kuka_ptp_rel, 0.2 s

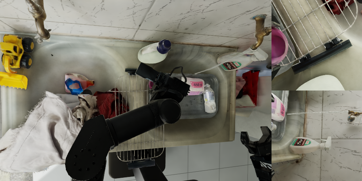R joints 75 -22 -31 -148 -36 1 5, 269 -334 180, 96 15 -25, 15 -99 -2, 107. L joints 113 146 92 -101 165 -40 76, 459 92 61, 4 -4 -100, 88 -47 5, 70. Camera 444 324 717, -2 -21 -98, 0 -98 21

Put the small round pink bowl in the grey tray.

L: PTP_REL {A1 0.79, A2 5.12, A3 0.42, A4 1.53, A5 -0.19, A6 -6.55, A7 -0.14}
L: GRIP(28.5)
